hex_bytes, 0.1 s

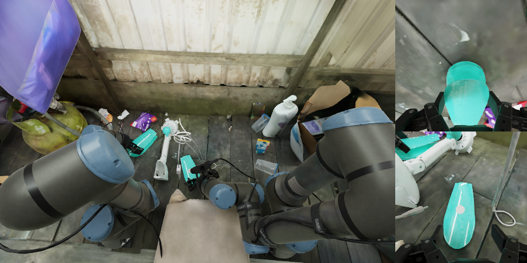R -9 918 316, -28 80 53, 89 2 45, 83. L -318 938 482, 26 92 30, -76 0 65, 75. Camera 983, -1 86 52, 100 1 0

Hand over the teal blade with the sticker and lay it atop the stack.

7FA7F78027FB7FB8200EB80080080580080080098F
